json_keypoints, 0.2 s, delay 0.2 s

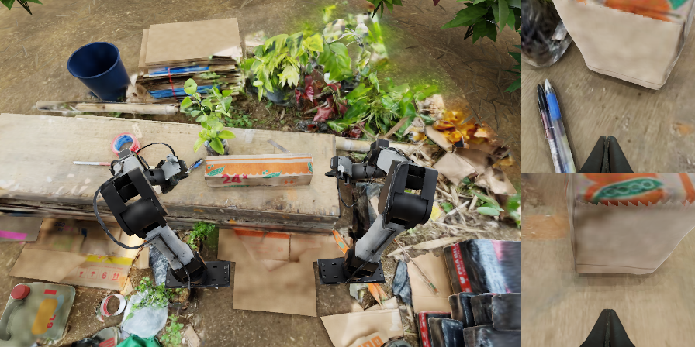R 325 -211 75, 22 78 -59, 97 -12 21, 0. L 334 316 79, 38 -65 -66, -91 -39 -15, 1. Camera -125 41 951, 47 0 -88, -2 -100 -1
{"right": {"points": [298.6, -303.7, 146.2, 315.7, -209.4, 73.1, 335.1, -211.8, 77.3]}, "left": {"points": [288.1, 393.0, 157.9, 324.2, 311.4, 77.0, 343.7, 319.7, 80.2]}}

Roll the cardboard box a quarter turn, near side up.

{"right": {"points": [326.4, -285.2, 101.3, 325.4, -186.2, 32.7, 345.3, -186.4, 35.1]}, "left": {"points": [308.7, 368.6, 100.8, 329.0, 270.6, 33.9, 348.2, 275.9, 35.0]}}
